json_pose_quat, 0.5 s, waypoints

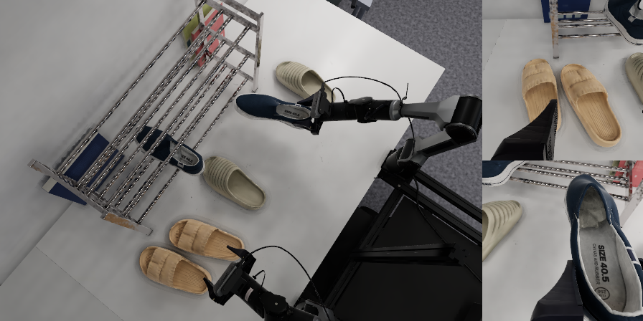R 369 -205 137, 75 30 -59, 37 -93 -1, 67. L 298 325 195, 80 -3 -59, -3 -100 0, 99. Camera 266 277 1193, 15 -22 -96, -82 -58 0
{"right": {"position": [0.369, -0.205, 0.137], "rotation": [0.087, -0.877, -0.166, -0.443], "gripper": 0.067}, "left": {"position": [0.298, 0.325, 0.195], "rotation": [0.008, 0.892, -0.015, 0.451], "gripper": 0.099}}

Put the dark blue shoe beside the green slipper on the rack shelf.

{"right": {"position": [0.430, -0.024, 0.148], "rotation": [0.025, -0.886, -0.035, -0.462], "gripper": 0.027}, "left": {"position": [0.298, 0.325, 0.194], "gripper": 0.100}}
